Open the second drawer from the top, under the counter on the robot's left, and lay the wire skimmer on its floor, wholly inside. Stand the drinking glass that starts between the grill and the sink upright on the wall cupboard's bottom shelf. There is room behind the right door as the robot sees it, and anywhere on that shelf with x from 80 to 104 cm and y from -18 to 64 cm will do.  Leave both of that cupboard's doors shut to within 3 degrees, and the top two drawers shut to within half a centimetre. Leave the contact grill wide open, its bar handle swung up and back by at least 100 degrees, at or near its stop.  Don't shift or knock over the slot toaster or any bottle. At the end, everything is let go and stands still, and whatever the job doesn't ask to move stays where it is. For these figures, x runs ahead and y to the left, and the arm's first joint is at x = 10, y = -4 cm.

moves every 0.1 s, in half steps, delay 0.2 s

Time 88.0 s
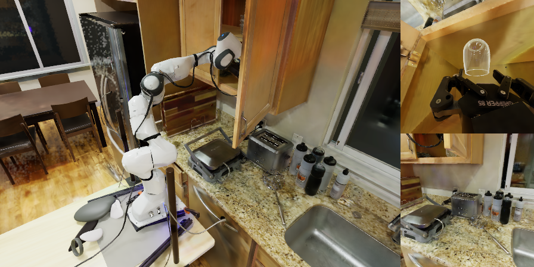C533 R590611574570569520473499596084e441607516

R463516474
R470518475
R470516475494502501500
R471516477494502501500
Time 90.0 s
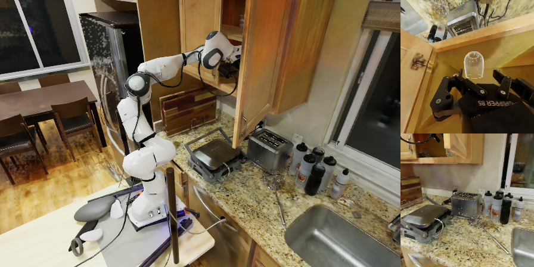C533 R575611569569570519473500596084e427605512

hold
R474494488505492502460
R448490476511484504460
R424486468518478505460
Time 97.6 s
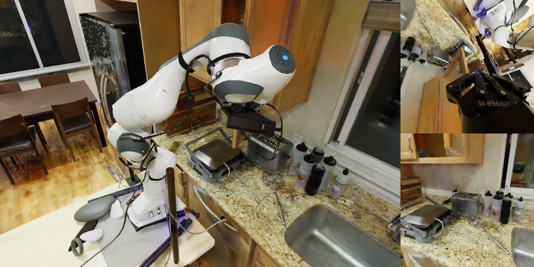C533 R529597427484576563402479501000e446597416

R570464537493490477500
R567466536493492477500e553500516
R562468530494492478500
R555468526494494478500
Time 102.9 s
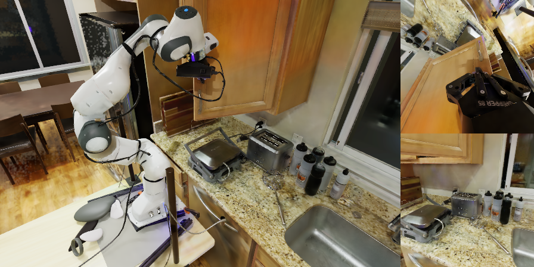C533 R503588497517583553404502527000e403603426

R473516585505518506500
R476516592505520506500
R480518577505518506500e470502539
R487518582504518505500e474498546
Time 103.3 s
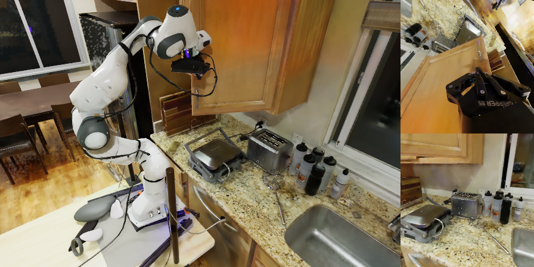C533 R499588509521583552406503533000e400603429

R493516586504520505500
R498516597503522505500
R499516583504518507500
R504516585504518507500
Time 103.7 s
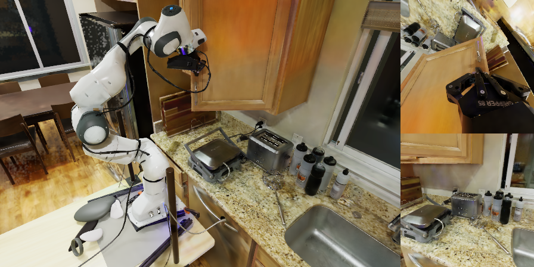C533 R497588521525582551408503539000e398603433

R509514587504518507500
R511512595504520507500
R508510581504518507500
R515508584504518507500
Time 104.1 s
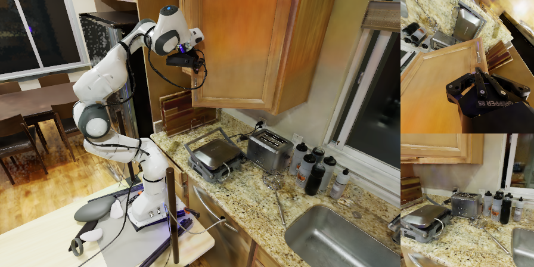C533 R496589533528582550411503545000e398601438

R521506588504520507500
R525504597504520507500
R523504582504518507500
R528504584504518507500
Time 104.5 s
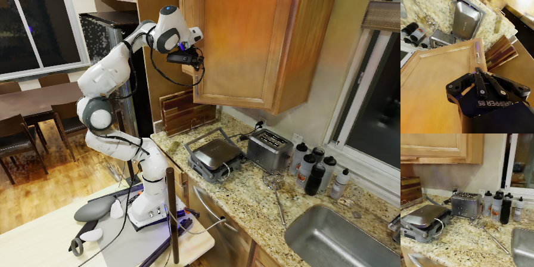C533 R498590545532582548414503551000e400598444

R533504584504520507500
R536504591502522508500
R533506577501518506500
R541506578501518506500
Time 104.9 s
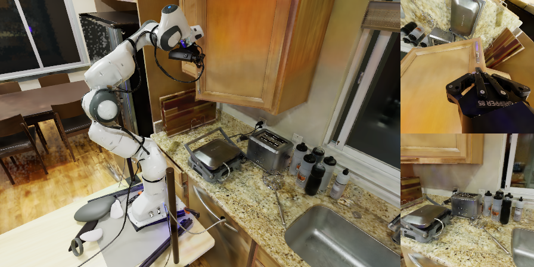C533 R500589557534581547418502557000e404594451

R547506577500520504500
R554506583500522504500
R548506570500520504500
R553506572500520504500
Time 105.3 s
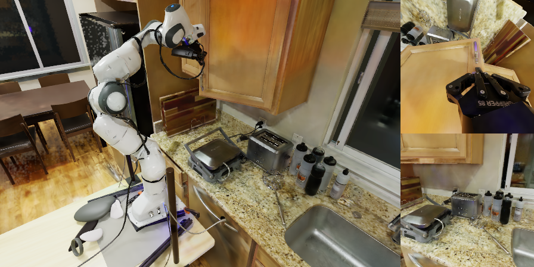C533 R504589568537581545421501562000e410591458

R559506574500520504500
R562506581500522504500
R553506567501518506500
R558506567501518506500
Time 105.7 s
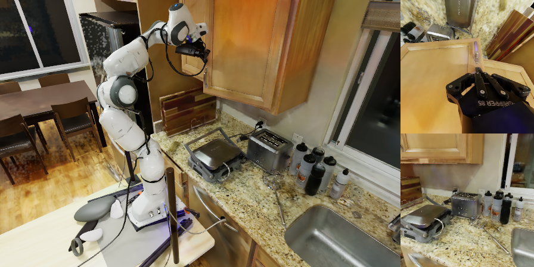C533 R511590580541581541427502568000e419588466

R565504568503520505500
R571502572503520505500
R560504564504518507500
R557504557504514509500
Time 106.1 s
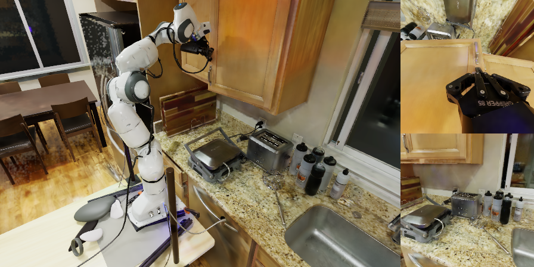C533 R517590589544581538431503572000e428587472

R552504546504514509500
R545504538502514508500
R537506531500512509500
R525508519501510511500
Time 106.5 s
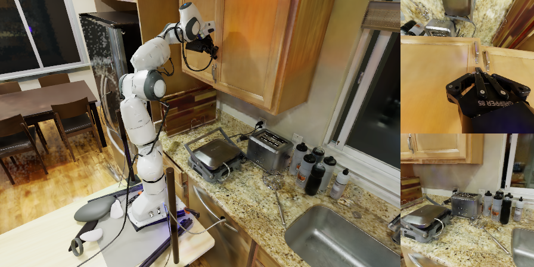C533 R525589597547580537435503576000e441586477

R520508513501508511500
R515510508501508511500
R511512508500508509500
R507514510498508510500
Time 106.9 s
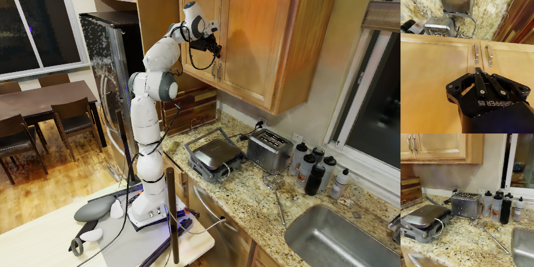C533 R530589601547580536438502578000e452587479

R508514512497508508500
R508514512497506508500
R505514511500506509500
R504514509500504509500
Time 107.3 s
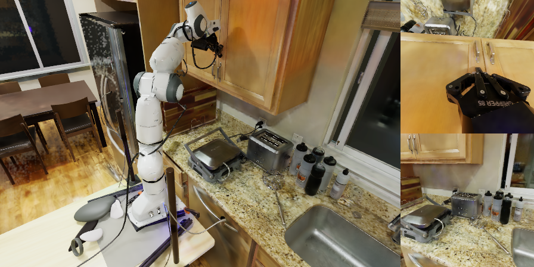C533 R532589603548580535439502580000e456588481

R506514508501504506500
R506514508501502506500
R506514508
R506514508
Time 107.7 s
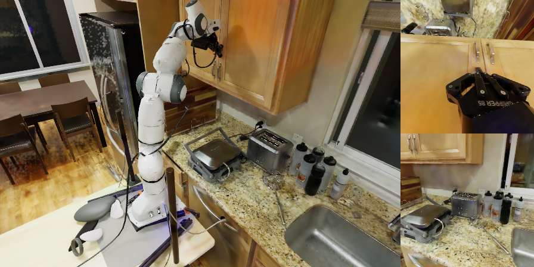C533 R532589603547582534440502580000e459589482

R506514508
R506514508
R506514508
R475516508502502504540
R445518507502502504540
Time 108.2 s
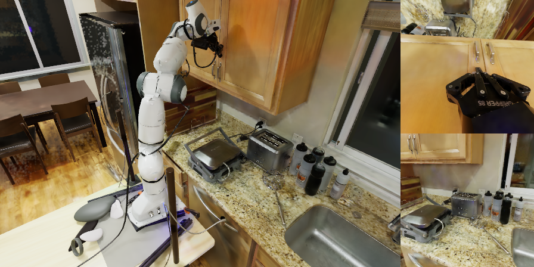C533 R532588603547582534440501580000e459589482

R428520504502502504540
R411524495498504501540
R408524485496508500538
R416526479495510498528
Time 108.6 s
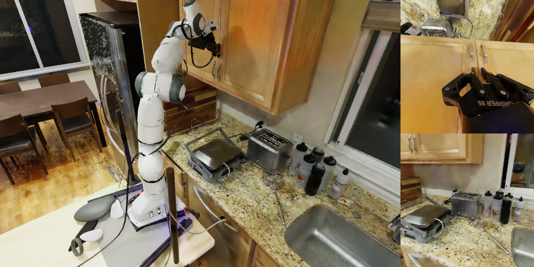C533 R526588606544582537438499578027e457589482

R446528475495510498519
R459528476497510499510
R471530477497510499500
R474528479498510501500
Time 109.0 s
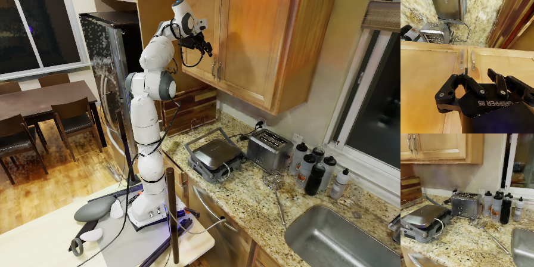C533 R512588606545582537437500577059e447587480

R475528481497510499500
R478526482498508501500
R480526483498508501500
R483526484498508501500
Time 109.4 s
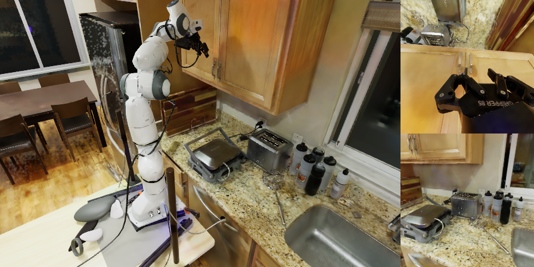C533 R507589605546581536437501578060e442587479

R484526486498508501500
R484526486499508503500
R487526486499508503500
R492524488499508503500
